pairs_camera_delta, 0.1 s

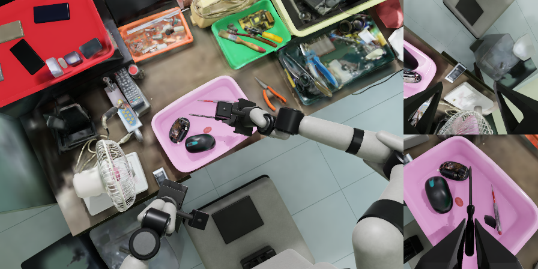R 76 -48 1048, -60 2 80, 15 -98 14, 15. L -88 200 941, 3 16 99, -33 93 -14, 89. Camera 1102, 0 -13 -99

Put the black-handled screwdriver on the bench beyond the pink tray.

R: position x=+1 y=-4 z=-3 rotation rx=+0.7 ry=+0.3 rz=+0.9 grip=-15 | L: grip=+1
